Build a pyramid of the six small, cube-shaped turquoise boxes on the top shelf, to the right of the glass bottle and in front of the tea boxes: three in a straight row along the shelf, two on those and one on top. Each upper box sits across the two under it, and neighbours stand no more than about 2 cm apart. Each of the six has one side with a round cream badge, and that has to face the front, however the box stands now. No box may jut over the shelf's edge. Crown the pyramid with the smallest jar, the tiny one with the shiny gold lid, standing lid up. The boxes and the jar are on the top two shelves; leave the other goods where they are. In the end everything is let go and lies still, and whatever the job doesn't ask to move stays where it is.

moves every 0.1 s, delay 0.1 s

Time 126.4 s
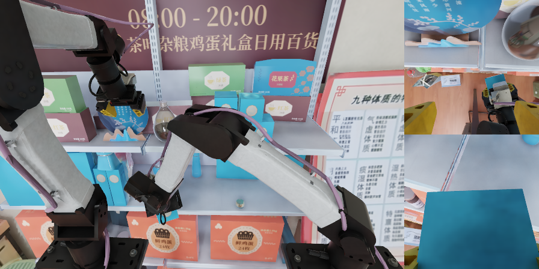C528 R462638385495573568596486523065 L442558396501589545600500498068

R536390488510508500490
R539394489508507499490
R543396494507507499490
R546397498507507499490
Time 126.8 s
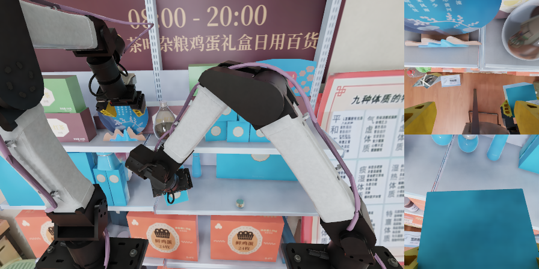C528 R474611380501572569597484516065 L442558396501589545600500498068

R544397502507505500490
R545397505507505500490
R546400507506504500490
R545401506506503500490
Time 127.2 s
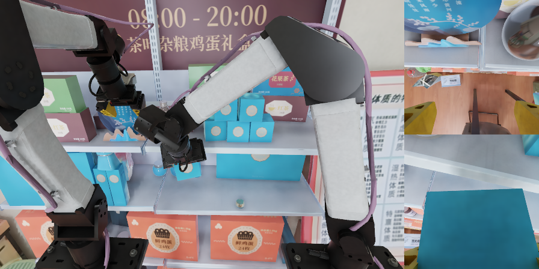C528 R486586380504572569598485510065 L442558396501589545600500498068

R544401510506502501490
R544401511506501502490
R545404515506500503490
R546407517505500503490
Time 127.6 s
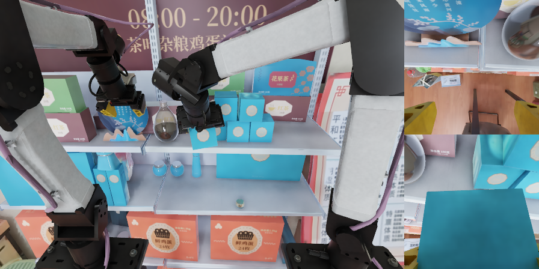C528 R499562384507572570599486505065 L442558396501589545600500498068

R546415527505500503490
R545422535505501504490
R546435547507502505490
R543445556508502505490
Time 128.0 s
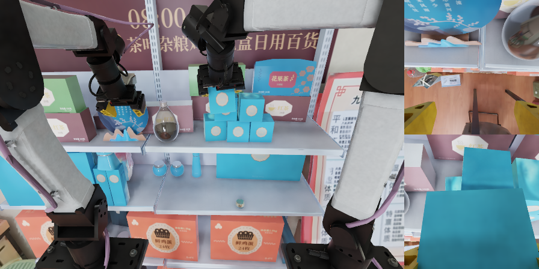C528 R514540397508571570600491498065 L442558396501589545600500498068

R534464559508501505490
R524474558509499505490
R512484541510498505490
R504486528512497505490
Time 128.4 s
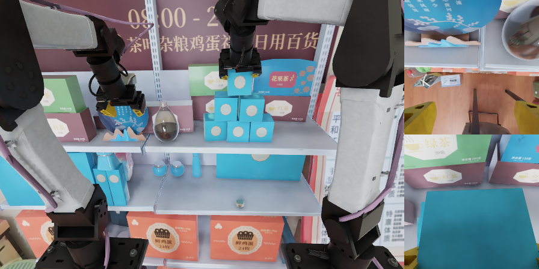C528 R529537415512573568599494489065 L442558396501589545600500498068

R498485512511497504490
R496488502509497502490
R495487497508497501490
R496485495507497500490
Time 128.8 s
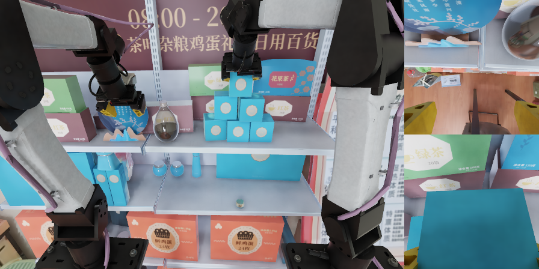C528 R530540421510571570599497489065 L442558396501589545600500498068

R497484495506497500490
R497484495505497500490
R497484495505497500490
R497484495505497500490
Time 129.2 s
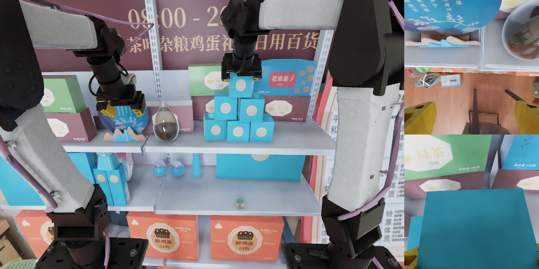C528 R530540421510570570599497489065 L442558396501589545600500498068

R498484495505497500490
R498484496505498500490
R498485498505499501490
R499487500505500501490
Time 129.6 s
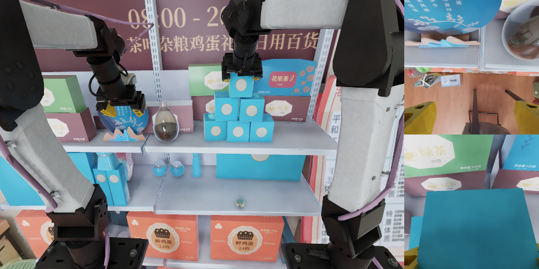C528 R530539419509570571600496492065 L442558396501589545600500498068

R501488502504501501490
R501490502503501501490
R501493503
R501494503
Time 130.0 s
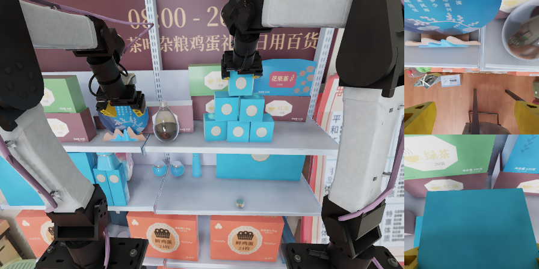C528 R530538419508569572600497492065 L442558396501589545600500498068

R501494502
R501494502
R501495502
R501496502
R501499501
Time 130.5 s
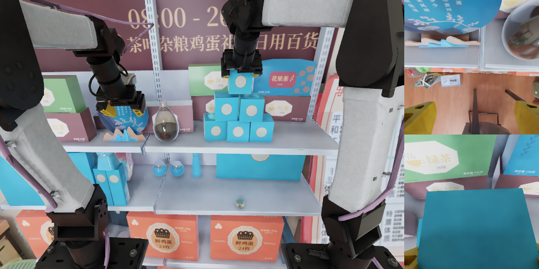C528 R529536419508568573600497492065 L442558396501589545600500498068

hold
R501502500
R501502500
R501502500
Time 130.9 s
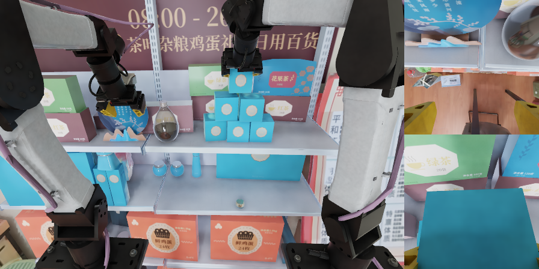C528 R530536420508567574600497492065 L442558396501589545600500498068

R500502500
R500502500
R499505501501500501490 L510500505505503500500
R499507503502500502490 L521500511510505500500
R499514501501500501490 L537511512515509500500
R501520497499500500490 L548519510518510499500
R501514496 L556530504519512498500
R501507497 L561535503521512496500
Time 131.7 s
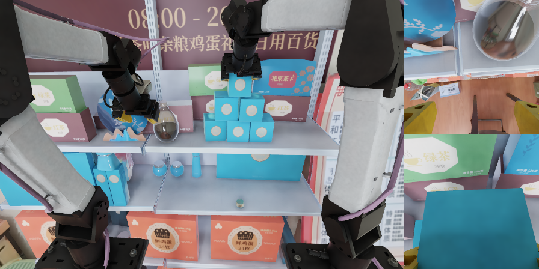C528 R530540420508567574600497492065 L455566396507586551599501485068

R500504498 L563542501520512496500
R500504498 L563545501519512495500
R501505497 L562544502519511494500
R501505497 L563546503518511493500
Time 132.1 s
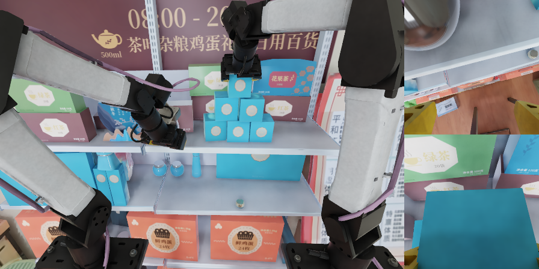C528 R529540420508566574600498491065 L475585389518581556594503466068

R501504497 L562547501518511492500
R500504498 L562544502518512491500
R500504498498500500530 L562542504518512489500
R500504498498500500530 L563540507518512488500
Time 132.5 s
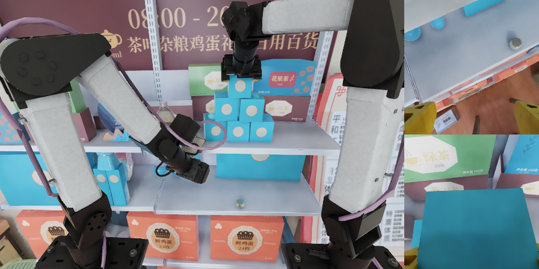C528 R530540420508566575600498491066 L493608383528578556586506450068

R499498488497500499526 L561541509516513487500
R498491478495500498500 L560543511515513487500
R499479467495500497500 L560542520514513486500
R501468461496500497500 L560543524512514485500
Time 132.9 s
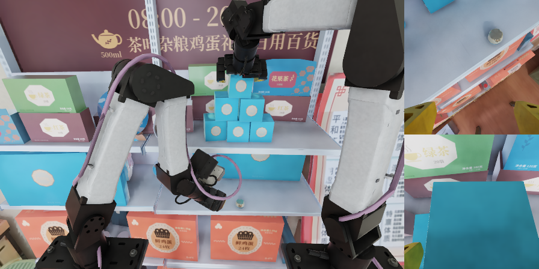C528 R529539417508568573600497491093 L507632382537574556579506439068

R511457458500500499500 L552542529510512485500
R521452457502500500500 L545541532508510486500
R541465461502500501500 L536532530506508489500
R556478468503499501500 L528524529505505492500
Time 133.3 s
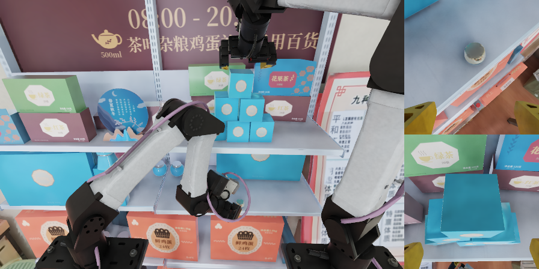C528 R531525405506565576600499493093 L523651390551566556573502431068

R570504473501499499500 L520509521504503494500
R572522476499497497500 L515501515503501495500
R562534480498495497500 L506500506502501498500
R554537484499494497500 L500503501
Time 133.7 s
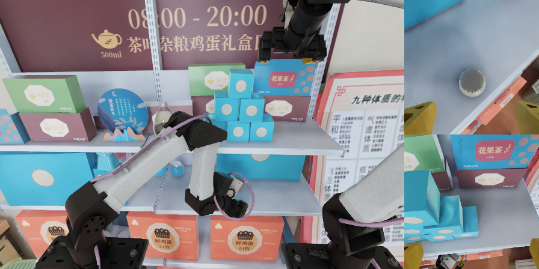C528 R558524393512563577599500484093 L531654397556560557571500430068

R539535487499494498500 L495506498
R529531490499494499500 L494506497
R514523495499493501500 L495506497
R505519498498494502500 L495506497
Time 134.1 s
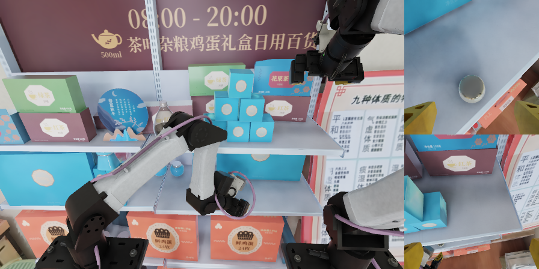C528 R575536385517565574598498479093 L532653398557559558571500430068

R497511502499494502500 L495505497
R494506504499494501500 L496503498
R495503504500495501500 L498500500
R496502504500496501500
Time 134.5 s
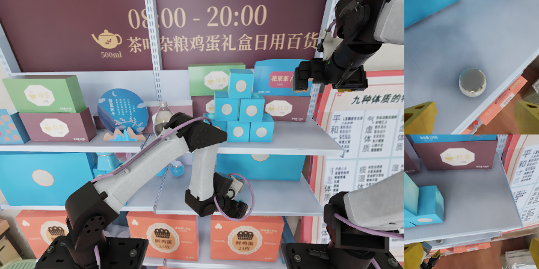C528 R576539384515565574598499481093 L530655397556560557571501429068

R497502504499496501500
R497503504499497501500
R498503503499497500500
R498503503
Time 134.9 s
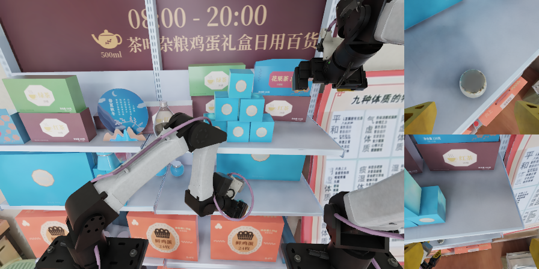C528 R576539384513565575599499483093 L531655398556559557571501429068

R499503503
R500502502
hold
hold
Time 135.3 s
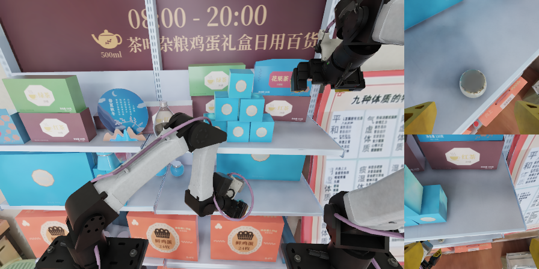C528 R575540385512566574599499485093 L531655398557559557571501429068

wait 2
L499507501499499501500
L498514502498499502500
L503522507498500503500
L508526512497500502500
L514525516
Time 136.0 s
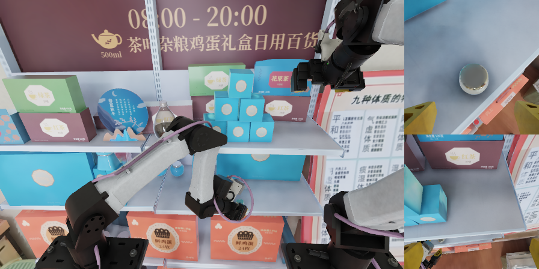C528 R575540385512566574599499485093 L531659398556561557571501430068

L516524517
L516515515500500500500
L515507514501500499500
L508503508
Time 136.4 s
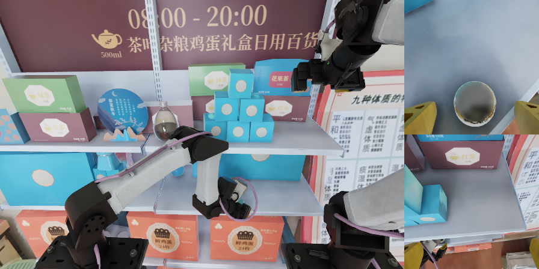C528 R575540385512566574599499485093 L536665404556560557571500430068

L505501505
L502502502
L501502501
L501502502
L501502502
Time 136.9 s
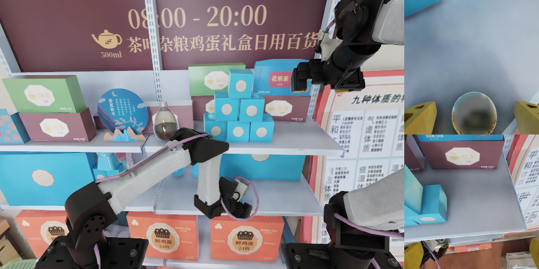C528 R575540385512566574599499485093 L537665405557559558571500430068

L501501501
hold
L500501500500500501460
L500500501500500500460
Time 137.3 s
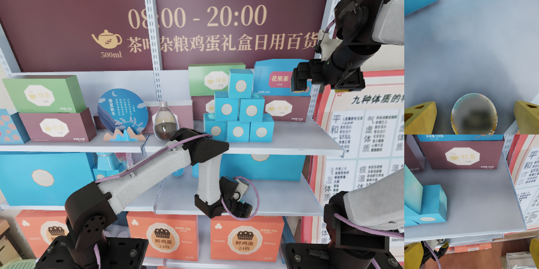C528 R575540385512566574599499485093 L538665405557559557571500430059

L501499501500500500460
L501499501500500500465
L500499501500500500466
L500499500500500500466
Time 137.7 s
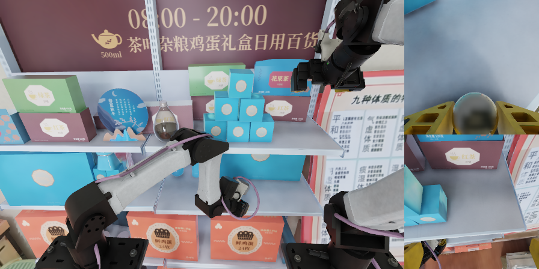C528 R575540385512566574599499485093 L538665405556560557571500429035

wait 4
L502486498502500499490
L504472496503500498490
L507456484505500500490
L513439477507499501490
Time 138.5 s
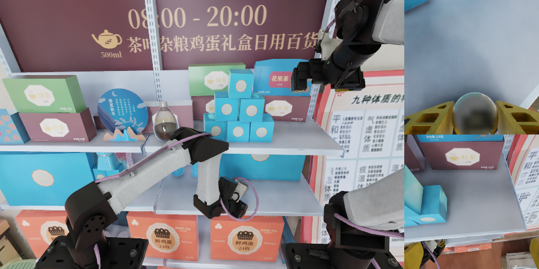C528 R575540385512566575599499485093 L535665403555561556571501430035

L519422468509499503490
L519414462510499504490
L509413464508498506490
L498418468506496508490
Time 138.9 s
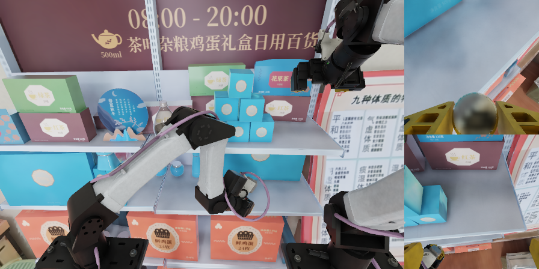C528 R575540385512566575599499485093 L539646390554562558568509427035

L490422476503495509490
L486425480501495509490
L487423486500496507490
L488422489499497506490
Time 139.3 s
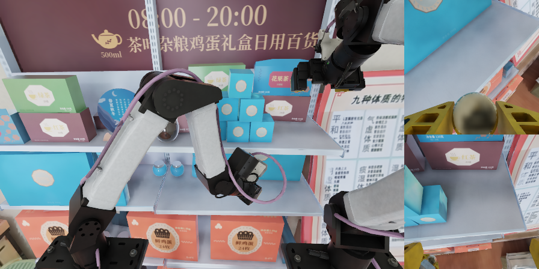C528 R575540385512566575599499485093 L539619383550562561567516428035

L487424492497498506490
L485426495495498506490
L486425499494498505490
L486424501494498504490
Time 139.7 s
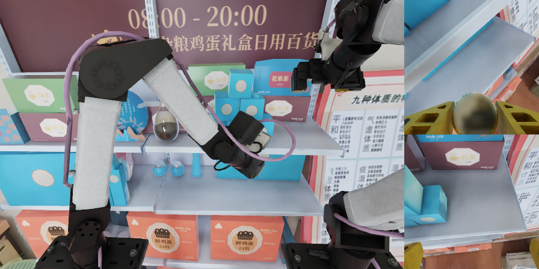C528 R575540385512566575599499485093 L537594381548564560567518428035

L485424504493498503490
L484424504493499502490
L485425504492500502490
L485424504492501502490
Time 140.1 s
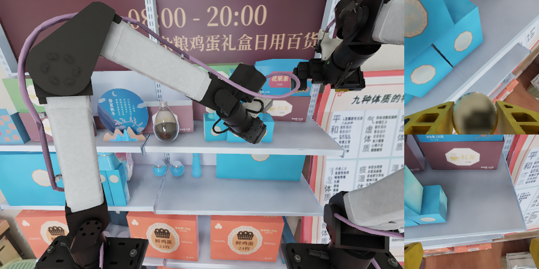C528 R575540385512566575599499485093 L536568385547566559568515429035

L486427509492501502490
L487431513492501502490
L489439522492501501490
L492451529491502502490
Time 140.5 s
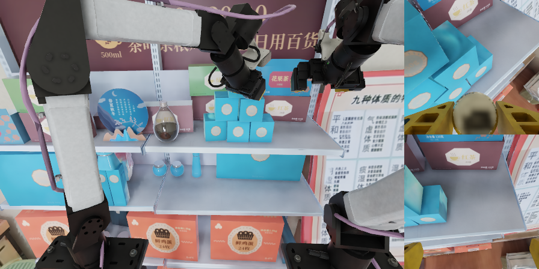C528 R575540385512566575599499485093 L535540393549565558570510429035

L494464538492502500490
L495470544494502498490
L497475546498503494490
L500477546502503492490
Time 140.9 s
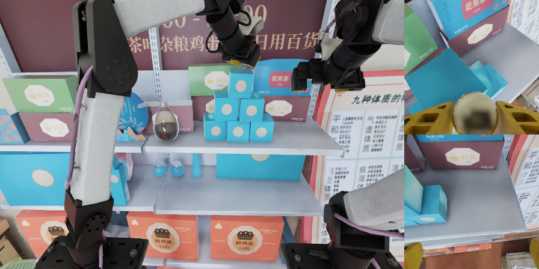C528 R575540385512566575599499485093 L534524411551565557572504431035

L502487533503503492490
L505492522505503493490
L506496507504503494490
L507494500504503495490
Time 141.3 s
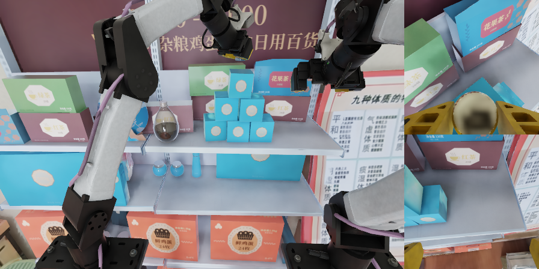C528 R575540385512566575599499485093 L533523423554562558572501431035

L503494496503502496490
L500488494503502496490
L499481494505501495490
L499478494505501495490
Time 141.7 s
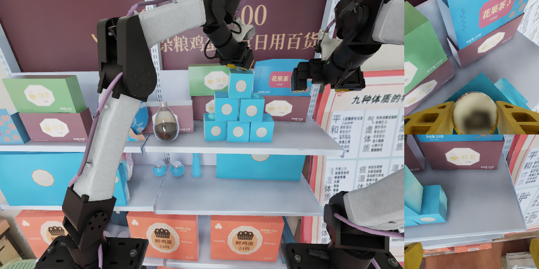C528 R575540385512566575599499485093 L534530424554564555572500430035

L499478494505501496490
L499478494504501496490
L499478494504501496490
L499478494504501496490
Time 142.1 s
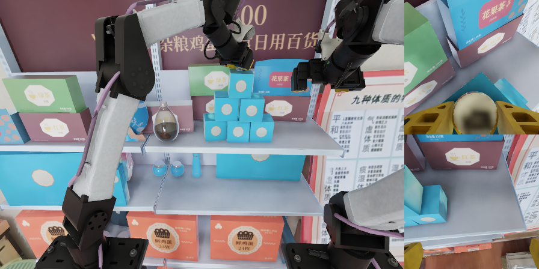C528 R575540385512566575599499485093 L534530423554564555572500430035

L499479495504501496490
L500483496503501497490
L501491498
L502499500
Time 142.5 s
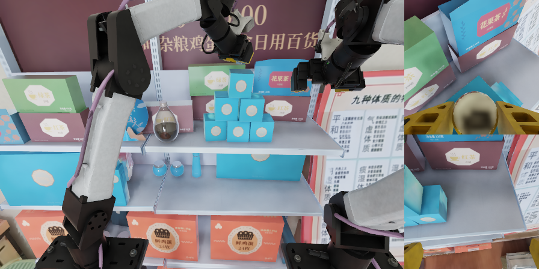C528 R575540385512566575599499485093 L533525422556560557571500430035

L502502501
L502502501
L502502501
L502502501
L501502502
L501503502
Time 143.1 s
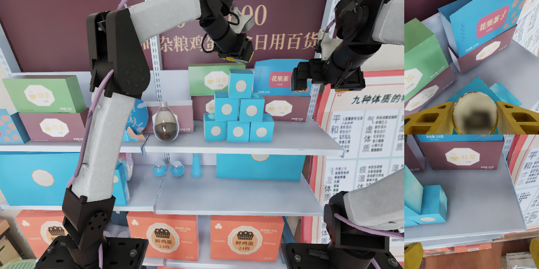C528 R575540385512566575599499485093 L533524422557559557571500429035

L501505501
L502507501
L501507501
L501507502
L501506501
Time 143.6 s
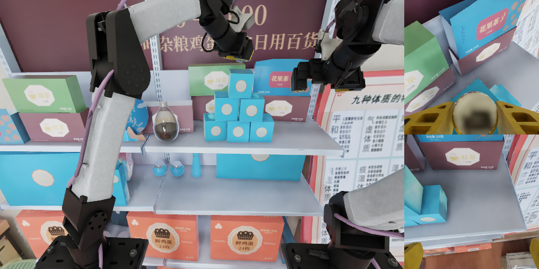C528 R575540385512566575599499485093 L533523422557559557571500429035

L500504500
hold
hold
hold
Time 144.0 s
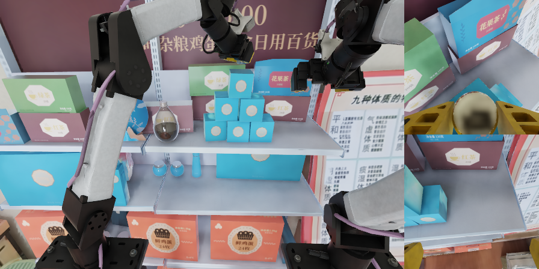C528 R575540385512566575599499485093 L534525422557560557571500429035

L500499500501500499490
L501498501503500498490
L501503501503500498490
L500503500503500498490
L498498498503500498490
L495497495502499499490
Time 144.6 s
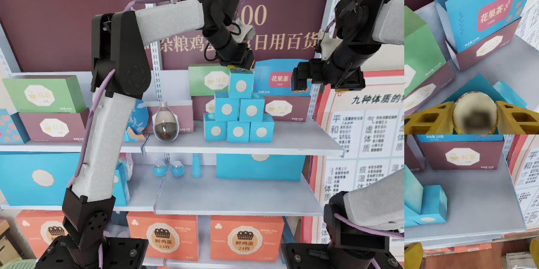C528 R575540385512566575599499485093 L535531423556561556571500429035

L496497496
L495497496
L495497496
L495497496
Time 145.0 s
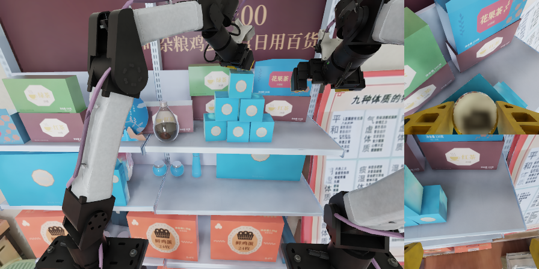C528 R575540385512566575599499485093 L534531423557560557571500429035

L495497496
L495497496
L496497497
L497497497
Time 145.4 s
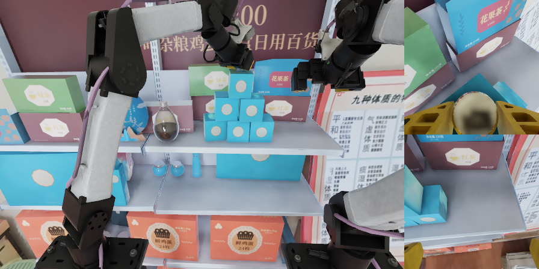C528 R575540385512566575599499485093 L534531423557560557571500429035

L498497498500500500534
L498497498500500500534
L499497498500500499529
L499497499
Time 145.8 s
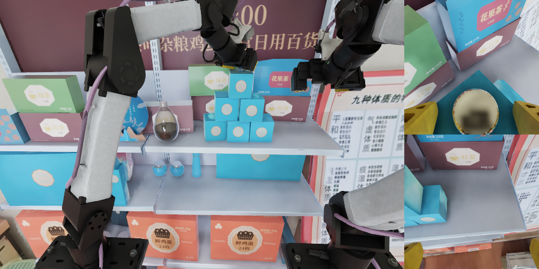C528 R575540385512566575599499485093 L534531422556560557571500429066

L500497500
L501497501
L501497502
L494493495499500500500
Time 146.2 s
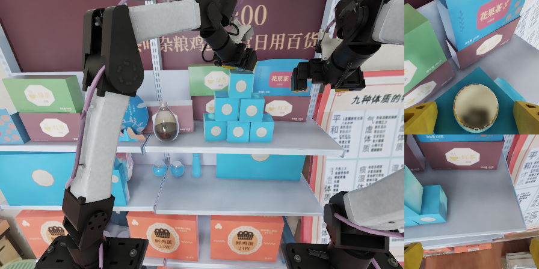C528 R575540385512566575599499485093 L533531422556560556571500429067

L488489488498500501500
L478474479
L472461472500500500500
L465457471502501499500
L460457474503501498500
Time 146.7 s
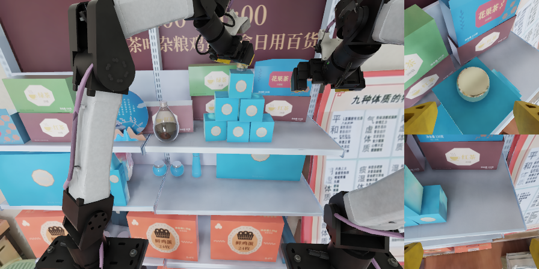C528 R575540385512566575599499485093 L528523416556561556571500430067

L457476485503501498527
L459499494502502500527
L472523500497502503515
L486529503495502503500
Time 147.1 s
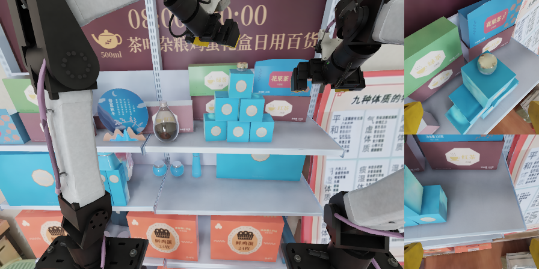C528 R575540385512566575599499485093 L512513410557556560573501431093

L499521503497503502500
L502511502499503500500
L502500503
L502497503502502498500
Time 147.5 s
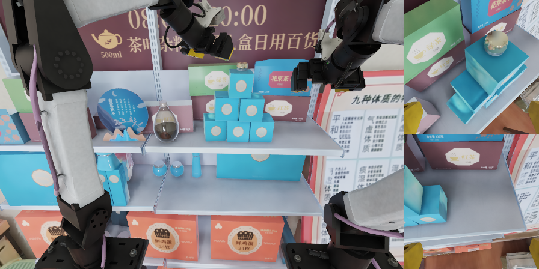C528 R575540385512566575599499485093 L510520410555561557572500431093

L501497503
L501499503
L501500502
L501501501
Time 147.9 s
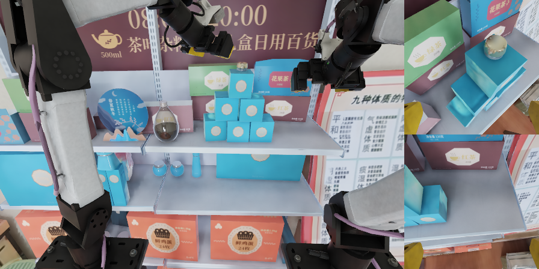C528 R575540385512566575599499485093 L510519411557559558571500430093

L501502501
L500502501
L500502501
L500502501
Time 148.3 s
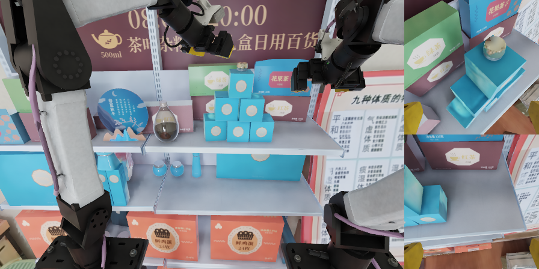C528 R575540385512566575599499485093 L510519411557559557571500429093

L500502500
L500502500
L500502500
hold
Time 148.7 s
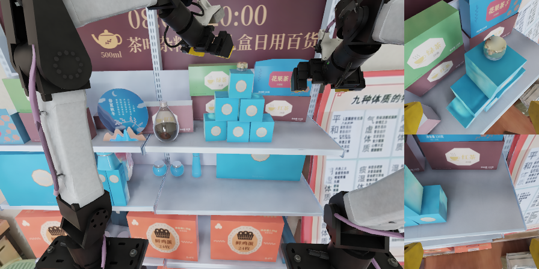C528 R575540385512566575599499485093 L510519411557559557571500429093

hold
hold
hold
hold
